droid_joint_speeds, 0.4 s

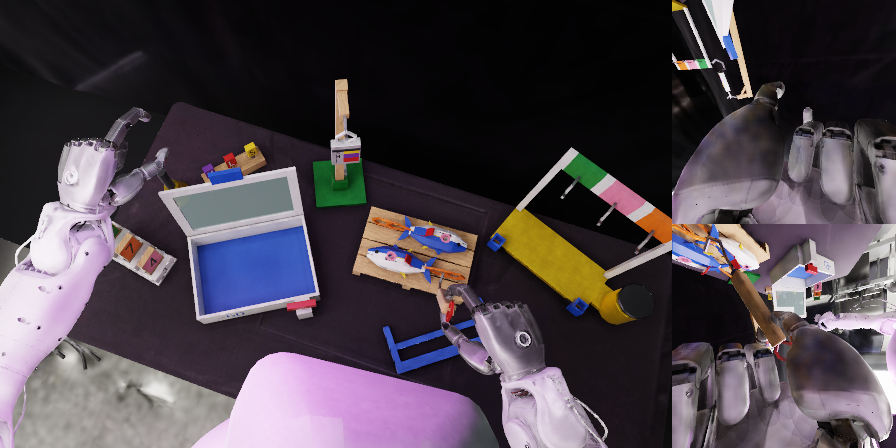R joints 0 -60 73 128 -120 -7 -4, 373 -103 218, 36 65 -67, -88 1 -47, 17, tips -48 -81 193, -46 -107 194, -27 -77 97, -7 -80 91, 11 -88 81. L joints -11 -63 101 97 -98 -37 12, 485 430 310, 87 -35 -35, 48 49 73, 49, tips -53 66 196, -52 125 196, -27 77 97, -6 80 92, 12 87 83. Camera 179 28 1032, 32 10 -94, 28 -96 0

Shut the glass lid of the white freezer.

[0.00, 0.00, 0.00, 0.00, 0.00, 0.00, 0.00, 1.00, 0.000, 0.000, 0.000, 0.000, 0.000, 0.000, 0.000, 0.000, 0.000, 0.000, 0.000, 0.000, 0.000, 0.000, 0.000, 0.02, -0.02, 0.19, 0.02, 0.05, 0.71, 0.17, 0.48, 0.000, 0.000, 0.000, 0.000, 0.000, 0.000, 0.000, 0.000, 0.000, 0.000, 0.000, 0.000, 0.000, 0.000, 0.000]
